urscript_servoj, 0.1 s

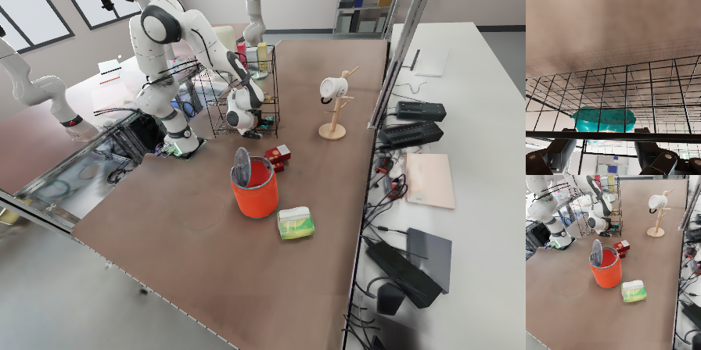R joints 11 19 10 -144 102 135 15, 393 314 50, 7 81 -59, -100 3 -8, 64. Camera 851 -610 748, -33 56 -76, 91 39 -11
servoj([0.1839, 0.3327, 0.1803, -2.5107, 1.7770, 2.3621, 0.2579])
rq_move(0)

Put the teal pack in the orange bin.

servoj([0.2064, 0.3499, 0.1895, -2.4968, 1.7940, 2.4100, 0.2594])
rq_move(1)
